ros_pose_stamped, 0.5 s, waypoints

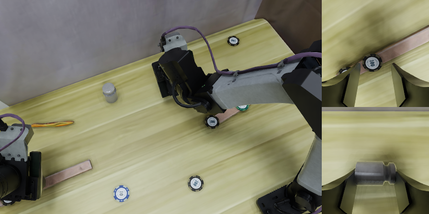R 422 -121 29, 80 -8 -60, -5 -100 7, 58. L 290 314 51, 42 -24 -88, -49 -87 0, 53. Camera 56 80 702, 40 -18 -90, -41 -91 0
right_pose: {position: {x: 0.4224, y: -0.1212, z: 0.0288}, orientation: {x: 0.893, y: -0.007, z: 0.448, w: 0.042}}
right_gripper: {position: 0.0583}
left_pose: {position: {x: 0.2900, y: 0.3140, z: 0.0510}, orientation: {x: 0.938, y: -0.243, z: 0.240, w: 0.065}}
left_gripper: {position: 0.0532}

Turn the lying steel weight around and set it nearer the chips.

right_pose: {position: {x: 0.4118, y: -0.1329, z: 0.0583}, orientation: {x: 0.838, y: -0.203, z: 0.491, w: 0.126}}
right_gripper: {position: 0.0444}
left_pose: {position: {x: 0.2900, y: 0.3140, z: 0.0510}, orientation: {x: 0.937, y: -0.244, z: 0.240, w: 0.065}}
left_gripper: {position: 0.0520}
